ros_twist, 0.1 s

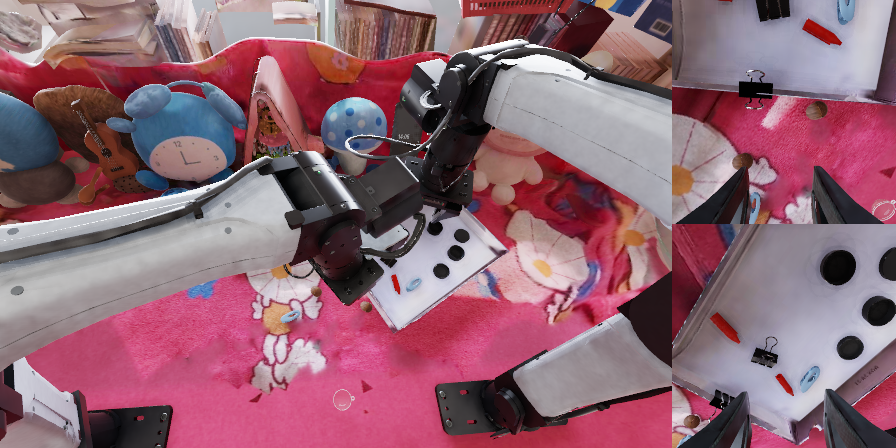R 292 -206 130, -4 0 -100, -36 -93 1, 44. L 191 -72 110, 8 -19 -98, -82 -57 4, 37. Camera 35 -26 547, 50 -7 -86, -7 -100 4

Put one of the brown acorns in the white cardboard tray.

right_twist: {linear: {x: -0.059, y: 0.102, z: 0.000}, angular: {x: -0.01, y: 0.00, z: 0.35}}
right_gripper: {position: 0.044}
left_twist: {linear: {x: -0.001, y: 0.143, z: 0.020}, angular: {x: 0.15, y: 0.06, z: 0.03}}
left_gripper: {position: 0.041}
